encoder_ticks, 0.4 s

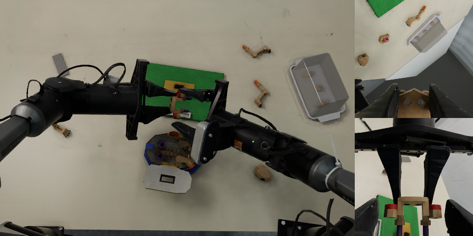R joints 37 82 -29 -38 -36 -17, 257 -7 200, 50 80 -33, 75 -21 63, 70. L joints -18 94 -47 -88 53 -10, 281 22 182, 15 -88 -45, 77 -19 61, 31. Camera 7 -7 865, 33 1 -94, 0 -100 -1
2464,2982,1720,1611,1637,1860,70,1843,3122,1509,1051,2652,1935,31

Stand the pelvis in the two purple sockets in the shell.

2436,2920,1755,1544,1645,1913,69,1841,3121,1514,1048,2665,1938,23
